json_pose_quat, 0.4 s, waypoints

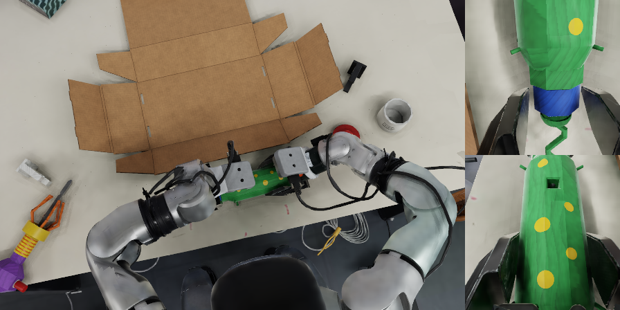R 260 -76 30, -2 82 -57, 100 3 0, 50. L 257 31 36, 0 -17 -99, -100 -2 0, 41. Camera 76 37 933, 27 -6 -96, -23 -97 0
{"right": {"position": [0.260, -0.076, 0.030], "rotation": [0.333, -0.617, -0.634, -0.327], "gripper": 0.050}, "left": {"position": [0.257, 0.031, 0.036], "rotation": [0.060, 0.712, -0.697, 0.060], "gripper": 0.041}}

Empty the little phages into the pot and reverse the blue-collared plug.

{"right": {"position": [0.259, -0.080, 0.028], "rotation": [0.334, -0.619, -0.634, -0.320], "gripper": 0.008}, "left": {"position": [0.257, 0.032, 0.033], "rotation": [0.059, 0.711, -0.699, 0.058], "gripper": 0.000}}
